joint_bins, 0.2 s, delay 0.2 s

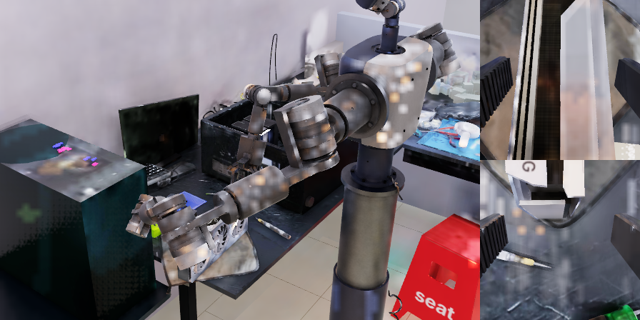R joints -34 94 24 -67 60 79 -34, 421 84 124, -2 37 -93, 100 8 1, 73. L joints 23 22 16 -93 48 -41 -87, 389 341 109, 6 -66 -75, -100 -9 0, 73. Camera -625 1514 1222, 52 -71 -48, -81 -59 0

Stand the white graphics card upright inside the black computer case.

128 129 128 128 128 129 128 255 129 129 127 130 126 126 132 255
